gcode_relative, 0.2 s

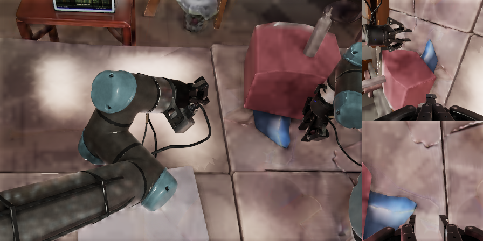R 555 -449 132, 1 0 -100, -100 6 -1, 38. L 560 -120 264, 45 -69 -57, -15 57 -81, 0. Camera 47 31 868, 59 -12 -80, -5 -99 11

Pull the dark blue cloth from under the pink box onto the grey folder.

T1 G91 G1 X11.2 Y-0.8 Z-32.6 A0.0 B0.1 C-0.2 S37.6
T2 G91 G1 X17.2 Y-49.9 Z-15.6 A-6.3 B0.5 C0.9 S0.1
